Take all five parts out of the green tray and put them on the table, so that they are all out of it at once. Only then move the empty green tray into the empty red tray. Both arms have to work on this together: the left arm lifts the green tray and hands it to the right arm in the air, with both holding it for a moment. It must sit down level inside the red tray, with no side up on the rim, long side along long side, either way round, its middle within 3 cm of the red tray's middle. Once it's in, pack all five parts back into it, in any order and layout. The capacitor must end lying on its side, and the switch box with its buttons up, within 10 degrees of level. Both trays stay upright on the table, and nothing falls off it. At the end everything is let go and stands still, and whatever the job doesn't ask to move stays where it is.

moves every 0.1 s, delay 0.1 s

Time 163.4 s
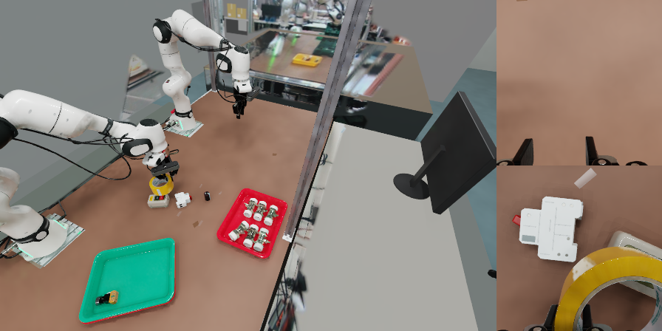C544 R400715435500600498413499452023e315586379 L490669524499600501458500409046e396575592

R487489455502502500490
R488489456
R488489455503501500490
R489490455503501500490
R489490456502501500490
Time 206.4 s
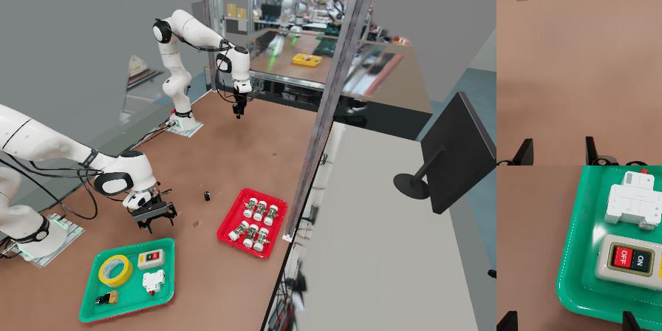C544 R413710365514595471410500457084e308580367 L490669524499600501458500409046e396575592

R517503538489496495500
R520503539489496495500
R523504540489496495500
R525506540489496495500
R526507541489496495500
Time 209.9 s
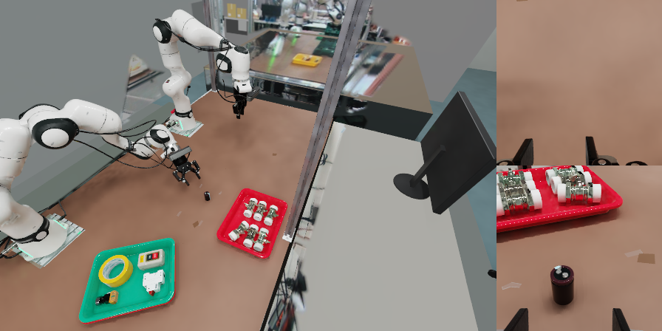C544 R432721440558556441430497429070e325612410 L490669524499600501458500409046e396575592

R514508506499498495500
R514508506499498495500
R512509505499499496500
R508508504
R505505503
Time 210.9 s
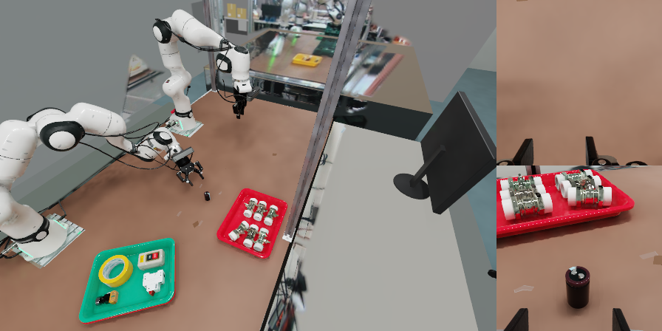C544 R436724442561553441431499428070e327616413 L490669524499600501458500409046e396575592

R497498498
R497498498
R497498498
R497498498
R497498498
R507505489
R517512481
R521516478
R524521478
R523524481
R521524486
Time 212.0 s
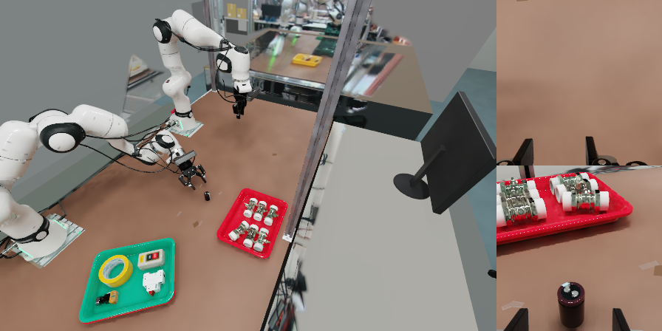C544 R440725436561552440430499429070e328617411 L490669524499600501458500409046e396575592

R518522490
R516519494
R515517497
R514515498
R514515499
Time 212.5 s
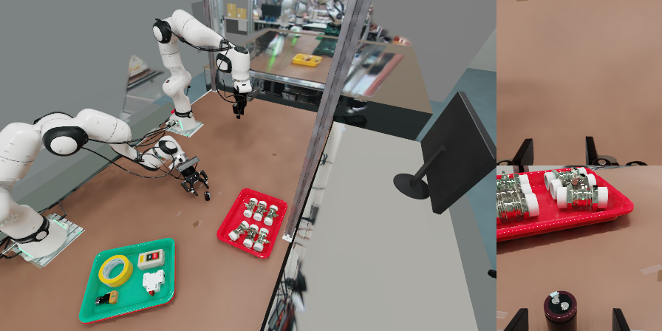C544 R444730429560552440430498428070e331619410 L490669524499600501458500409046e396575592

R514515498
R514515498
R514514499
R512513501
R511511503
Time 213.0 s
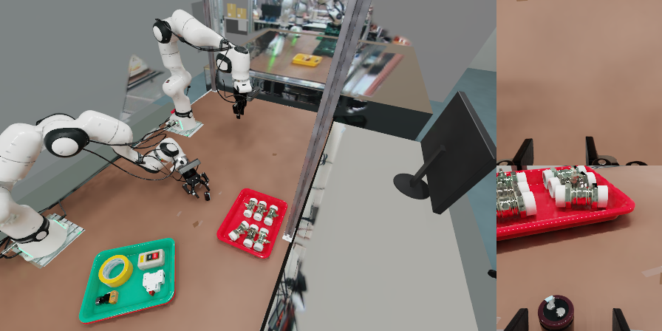C544 R445732427560552440430498428070e332620409 L490669524499600501458500409046e396575592

R510510504
R510509505
R510509504
R508509503
R506507502501500500460
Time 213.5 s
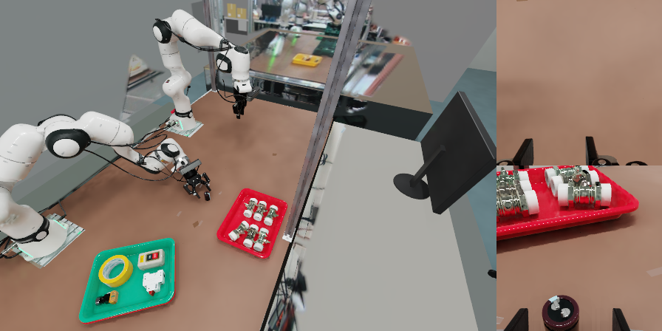C544 R447733428561553441431498428070e333622409 L490669524499600501458500409046e396575592

R503504501501500500460
R501501501501500500460
R499499501501500500460
R498498500500500500463
R498498500500500500471
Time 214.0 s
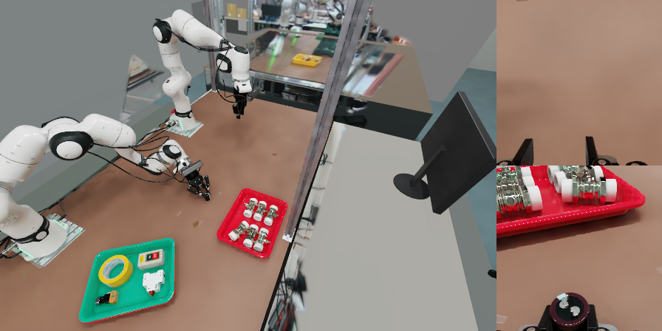C544 R448735428561553441431499428030e334624410 L490669524499600501458500409046e396575592

R498498500500500500471
R498498500500500500471
R498498500
R498498500
R498498499
R498498499
R498498499
R498498499
R498498499
R498498499
R498498499
R498498498
R498498498
R498499498
R498499498
R499500498
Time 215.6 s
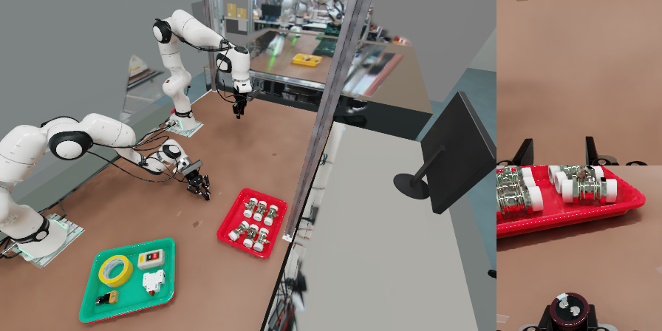C544 R448735428561553441431500428029e334624410 L490669524499600501458500409046e396575592

R499500499
hold
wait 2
R500479500
R500459500
R498441496504496505490
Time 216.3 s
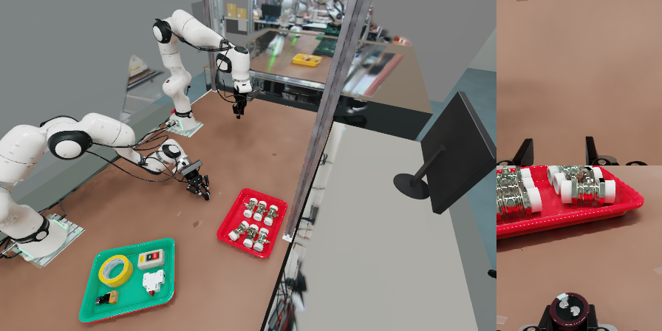C544 R448733428561553441431500428029e333621408 L490669524499600501458500409046e396575592

R493431491508492510490
R485443479511489515490
R478459467512488518490
R471480458512488519490
R468495456511489518490
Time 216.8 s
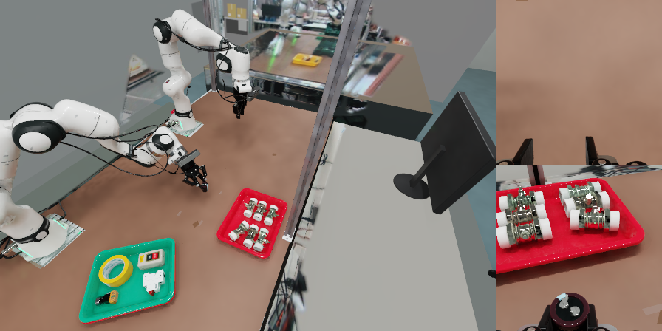C544 R449712425562561451437501422029e328604398 L490669524499600501458500409046e396575592

R468503458510490517490
R470504460509490516490
R473502462509490515490
R475499463509490514490
R477497462509490514490
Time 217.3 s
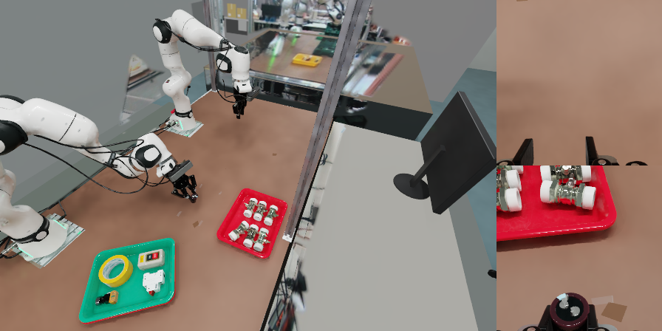C544 R438712405552579468449499414029e322590381 L490669524499600501458500409046e396575592

R478495461508490514490
R480494462508490513490
R481493462508490513490
R482493462508490512490
R483492462507490512490
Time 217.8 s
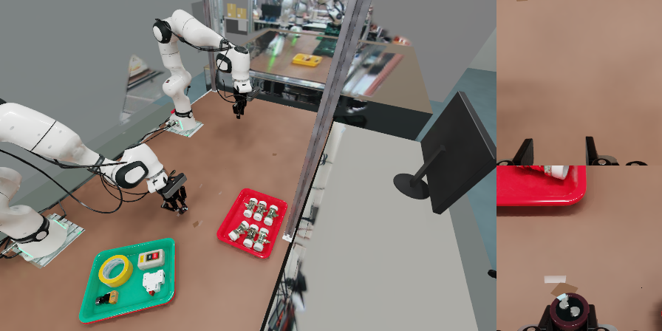C544 R428713389539590480459497409029e316585370 L490669524499600501458500409046e396575592

R484492461507490511490
R485491461507490511490
R485491460507490511490
R485491459506490512490
R485491459505490513490
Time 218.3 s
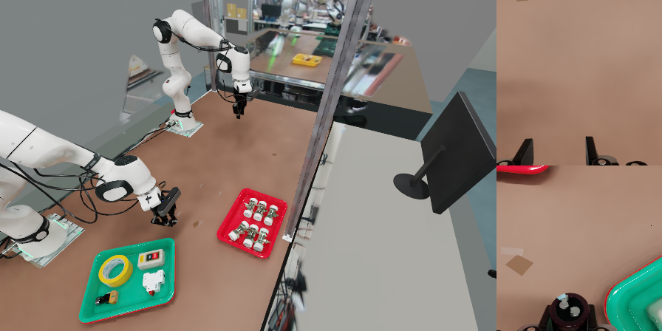C544 R420713372524597491471498404030e311582363 L490669524499600501458500409046e396575592

R486491461505490512490
R488491462505490512490
R490490462505491512490
R492489462506491512490
R495489462506491512490
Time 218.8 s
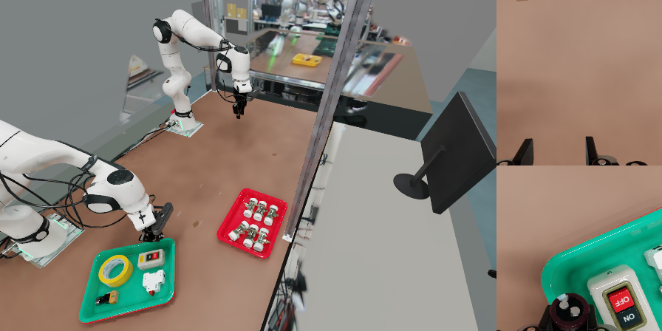C544 R410714357508600495482496402030e308580359 L490669524499600501458500409046e396575592

R496490461506490512490
R497491461506491512490
R498493460506491512490
R499496460506491512490
R501499460505491512490
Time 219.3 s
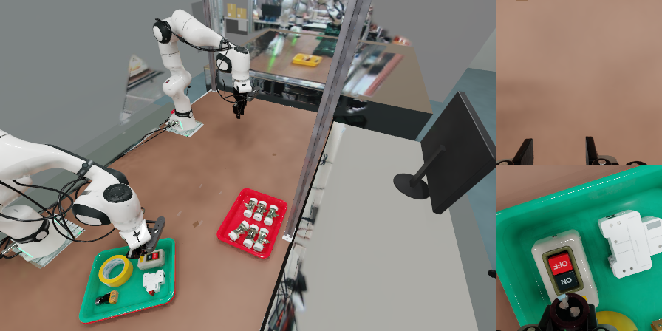C544 R400711341489599496494495400030e307580355 L490669524499600501458500409046e396575592

R502502458504490513490
R502503455503489513490
R503504454503489514490
R503510454502489515490
R503515454502488516490
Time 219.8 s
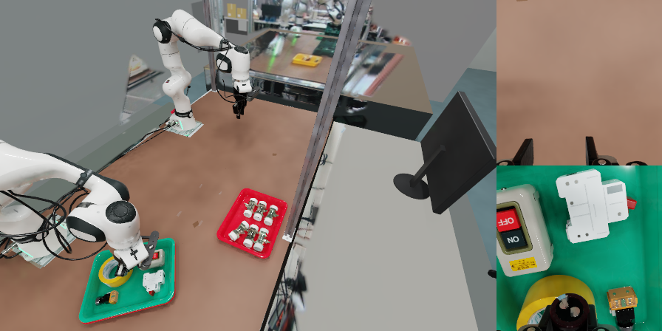C544 R392710326472596495505497400030e311582351 L490669524499600501458500409046e396575592

R506527461501488517490
R508538467501487517490
R513546478501490514490
R517547487502492510490
R518542492502494506490
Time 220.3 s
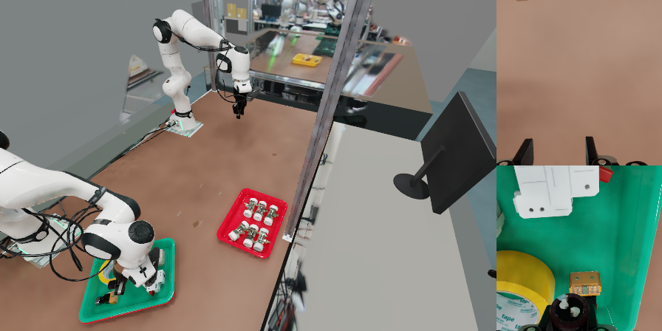C544 R386719313452587488519497402030e323591345 L490669524499600501458500409046e396575592

R518534494502495504490
R518522494502497502490
R518518494
R517516493
R516517494
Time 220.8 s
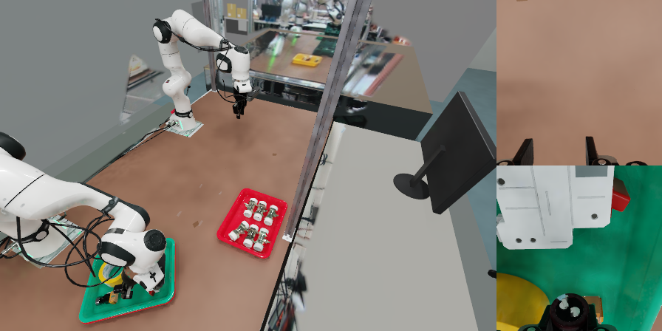C544 R386728313448584487522499403030e330597343 L490669524499600501458500409046e396575592

R516518494
R516520495
R517520494
R517521494
R517519494
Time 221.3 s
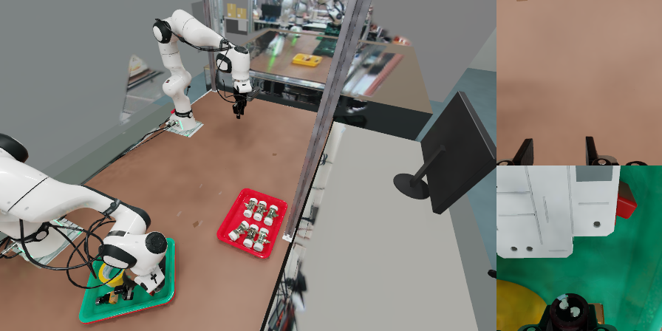C544 R386731313447584487523500403030e331599343 L490669524499600501458500409046e396575592

R517516495
R518513495
R518511494
R518510494
R518510494
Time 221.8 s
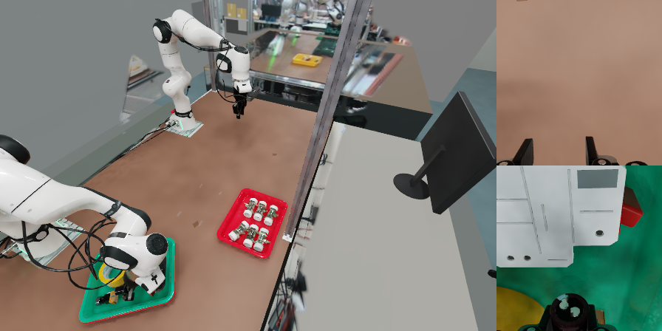C544 R386733313447584487523500403030e332600342 L490669524499600501458500409046e396575592

R516509495
R513507497
R508503498
R504500500501499500518
R501497501501500500518
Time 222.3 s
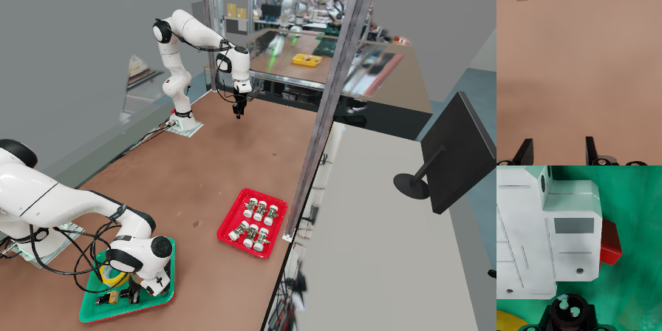C544 R390736311448584487524499403030e335603342 L490669524499600501458500409046e396575592

R498496502500500500518
R497497503500501500511
R496497503
R496497502
R496497502
R496497502
R496497503
R496497503
R496497502
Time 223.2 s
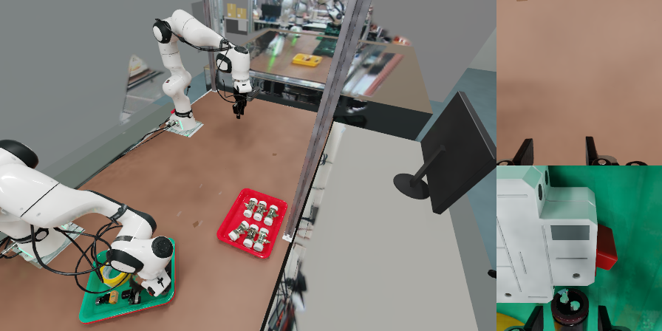C544 R391736311448585487524500403048e335603342 L490669524499600501458500409046e396575592

R497497502
R497498501
R498499501
hold
hold
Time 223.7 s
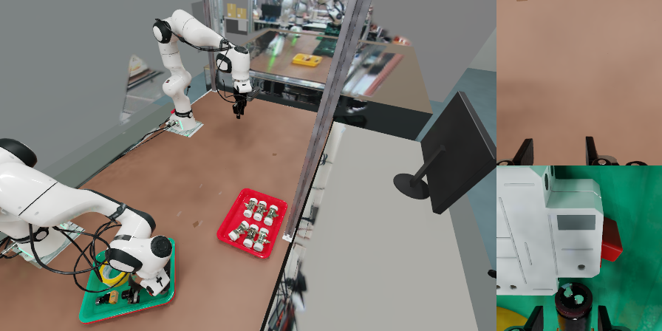C544 R390735311448585487524500403048e334603342 L490669524499600501458500409046e396575592

hold
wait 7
R511483502
R521466505
R518445509502500495507
R512432512503499490507
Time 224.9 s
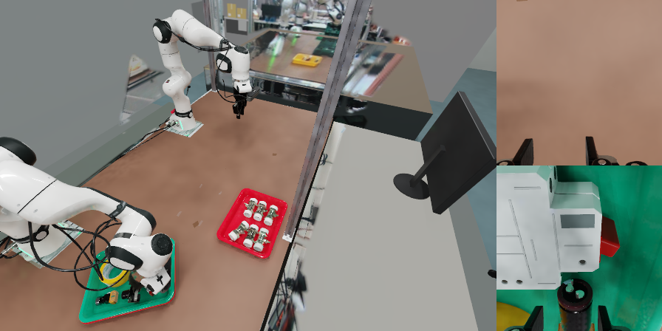C544 R392732312449585487523499403048e332600343 L490669524499600501458500409046e396575592

R495426513505499485515
R478424514506498482509
R467427514506497479517
R462430514506497478510
R461432515506497477518
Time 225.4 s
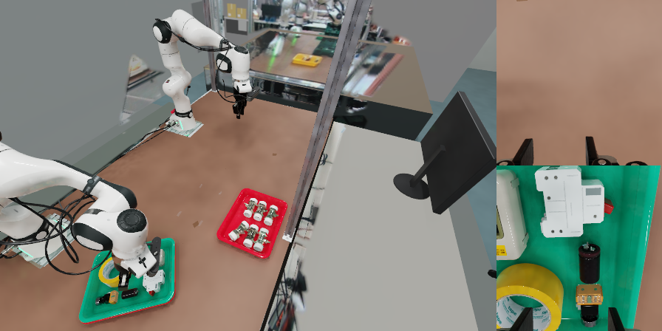C544 R393706317467594492521500402068e314585350 L490669524499600501458500409046e396575592

R462433516505497477509
R465436515504497477517
R467437514504496478509
R476457508502496484508
R485475502500497490500
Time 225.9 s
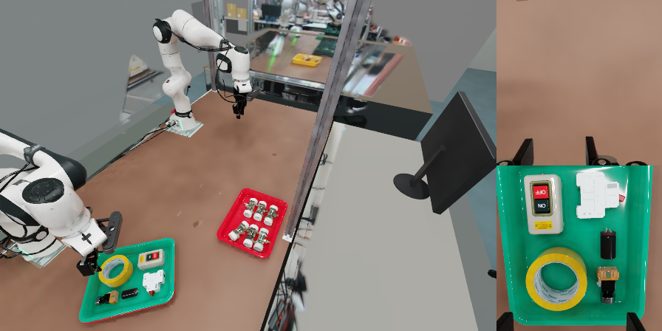C544 R381681323493600500521501402089e281574361 L490669524499600501458500409046e396575592

R494492499500497495500
R501501498500497498500
R505503496500497499500
R506501495500497499500
R506499495
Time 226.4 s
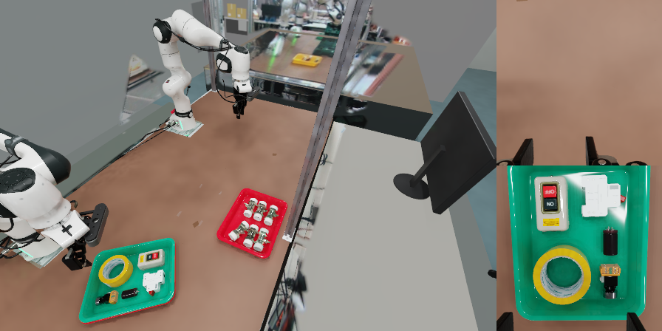C544 R378677325499600499522500402089e271574366 L490669524499600501458500409046e396575592

R505500496
R504500498
R504500499
R504499500
R504499500
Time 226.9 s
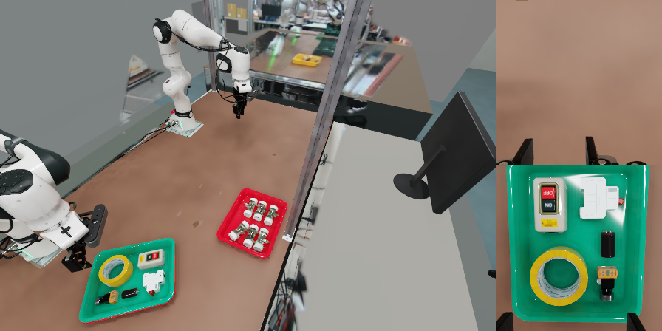C544 R378677324500600500524500403089e271574366 L490669524499600501458500409046e396575592

R503499500
hold
hold
R498499500
R498499501
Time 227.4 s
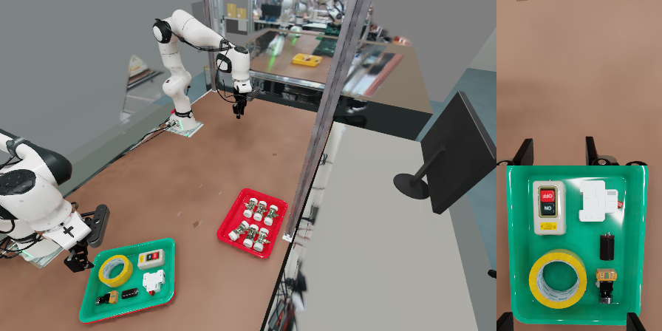C544 R379677323500600500524500403089e273574365 L490669524499600501458500409046e396575592

R498499501
R498499501
R498499501
R498499501
R498499501
R498499501
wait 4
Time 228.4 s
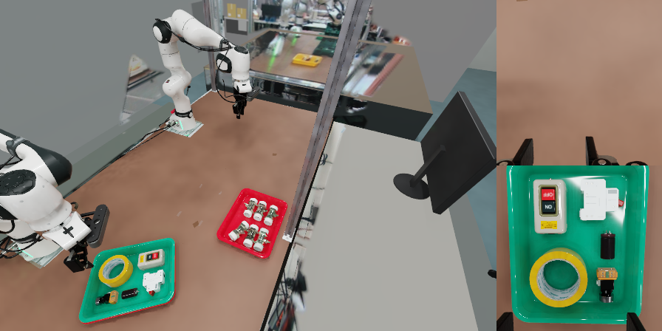C544 R379677323500600500524500403089e273574365 L490669524499600501458500409046e396575592

hold
hold
hold
hold
hold
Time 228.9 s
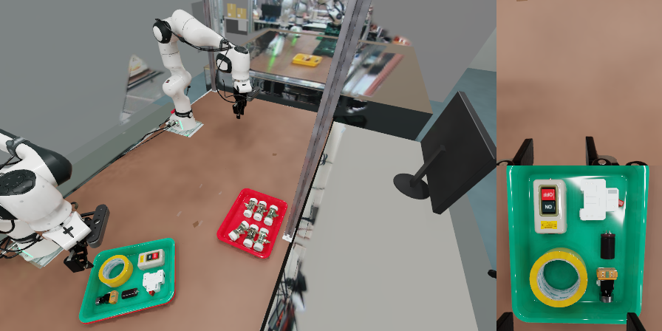C544 R379677323500600500524500403089e273574365 L490669524499600501458500409046e396575592

hold
hold
hold
hold
hold
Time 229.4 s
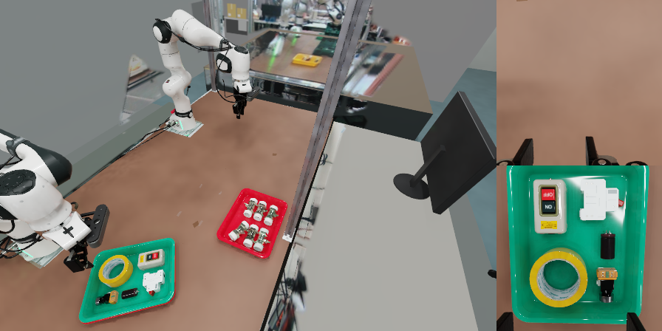C544 R379677323500600500524500403089e273574365 L490669524499600501458500409046e396575592

done
